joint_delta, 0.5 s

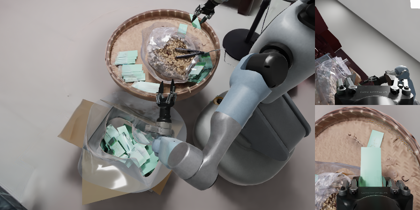R joints -1 48 -28 112 148 5 86, 496 -87 590, 35 19 -92, -53 -77 -36, 51. L joints 102 -17 -13 -90 -120 -24 85, 289 318 618, 66 -67 33, -64 -28 71, 70. Camera -78 682 1406, 35 -29 -89, -65 -76 -1

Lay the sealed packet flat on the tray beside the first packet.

R625625255246535635513493 L524474450499533524486501
